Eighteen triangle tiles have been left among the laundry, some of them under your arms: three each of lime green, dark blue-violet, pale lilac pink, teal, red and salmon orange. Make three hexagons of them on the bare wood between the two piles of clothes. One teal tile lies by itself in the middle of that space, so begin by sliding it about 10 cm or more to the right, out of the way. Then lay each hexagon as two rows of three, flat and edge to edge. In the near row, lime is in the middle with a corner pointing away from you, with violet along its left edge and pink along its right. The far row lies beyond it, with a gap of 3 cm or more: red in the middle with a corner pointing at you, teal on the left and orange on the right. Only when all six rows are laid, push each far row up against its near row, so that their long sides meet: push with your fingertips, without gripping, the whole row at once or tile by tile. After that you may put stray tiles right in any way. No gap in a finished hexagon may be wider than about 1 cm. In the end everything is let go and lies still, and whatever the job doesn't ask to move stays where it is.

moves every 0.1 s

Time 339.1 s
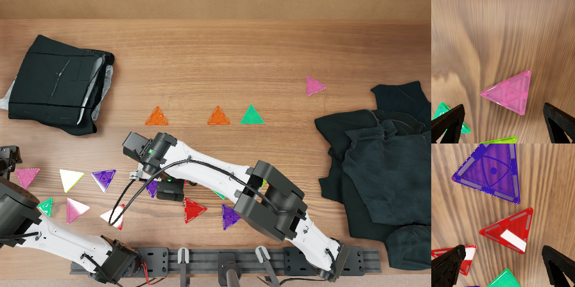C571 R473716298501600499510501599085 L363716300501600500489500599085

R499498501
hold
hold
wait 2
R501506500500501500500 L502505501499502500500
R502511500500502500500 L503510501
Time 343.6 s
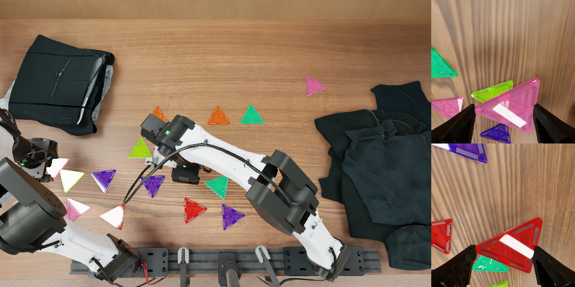C571 R484714305505600497514502599062 L388712305504600496499504600062

R522481522503495504500 L521489512504495503500
R524484524503494504500 L525490514504495503500
R530483530503494504500 L534491515504495503500
R522481525504495504500 L523489514505495503500
R521482524504495505500 L522489513505494503500
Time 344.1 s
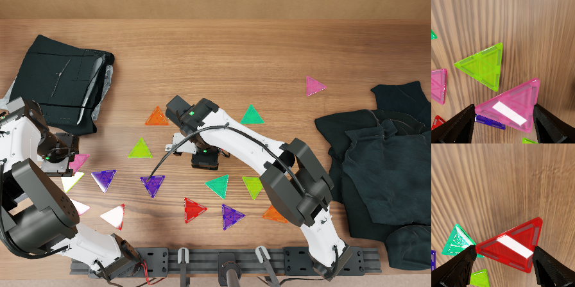C571 R496714315505600496512503599062 L402712308504600495500505600062

R523484525504494505500 L526490515505495503500
R529485529504494504500 L534491516505495502500
R522484524504495504500 L524491514505495502500
R522485523504495504500 L523491513505494502500
R523486525504494504500 L528491515505494502500
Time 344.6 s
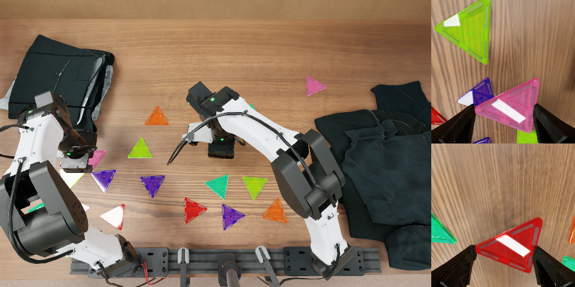C571 R506716323504600496509504600062 L415713311502600495500505600062

R529488530504494503500 L535491517505495502500
R523487525504495503500 L525491514505495501500
R523487524504495503500 L524494513505494501500
R525487525503494503500 L529496515505494501500
R531487530503494502500 L537498517505495501500
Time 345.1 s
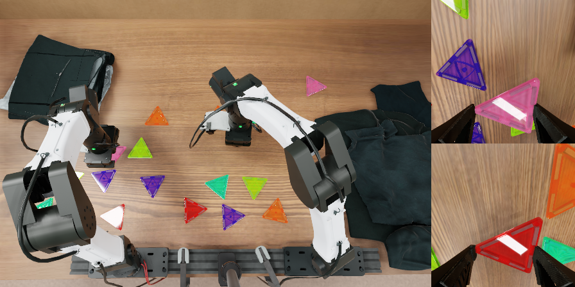C571 R517716332503600497507503600062 L428714315501600496501504600062

R523487525503495502500 L527496514504495500500
R520487527504494503500 L526495513504494500500
R522488530503494502500 L530495514503494500500
R529489535503494502500 L538495516503495500500
R523491527502495502500 L527495515503494500500
